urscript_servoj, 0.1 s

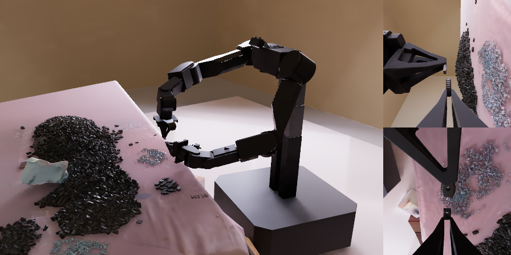R joints -75 4 86 -46 -61 49 79, 549 -22 105, 7 -12 -99, 100 5 7, 7. L joints 32 -16 -39 52 -54 23 47, 547 41 85, 41 -90 11, 9 -8 -99, 6. Camera 1043 1681 791, -33 -88 -34, -94 35 0
servoj([-1.3003, 0.0736, 1.5045, -0.8018, -1.0570, 0.8585, 1.3761]) # right
rq_move(237) # right
servoj([0.5650, -0.2739, -0.6888, 0.9149, -0.9484, 0.3941, 0.8155]) # left
rq_move(240) # left

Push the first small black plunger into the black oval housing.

servoj([-1.2980, 0.0643, 1.5107, -0.7829, -1.0512, 0.8613, 1.3647]) # right
rq_move(255) # right
servoj([0.5641, -0.2690, -0.6888, 0.9181, -0.9491, 0.3947, 0.8098]) # left
rq_move(255) # left
